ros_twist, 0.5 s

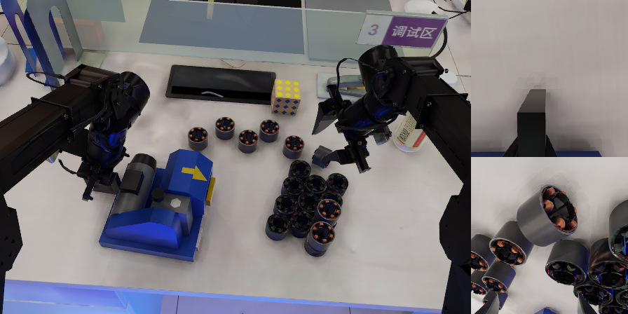R 474 -208 91, 18 39 -90, -92 -26 -29, 53. L 421 213 60, 6 32 -95, 98 -18 0, 14. Camera 3 -2 715, 58 -5 -82, -3 -100 4

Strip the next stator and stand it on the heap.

right_twist: {linear: {x: 0.026, y: -0.041, z: -0.022}, angular: {x: 0.16, y: 0.50, z: -1.32}}
right_gripper: {position: 0.061}
left_twist: {linear: {x: 0.000, y: 0.000, z: 0.000}, angular: {x: 0.00, y: 0.00, z: 0.00}}
left_gripper: {position: 0.000}
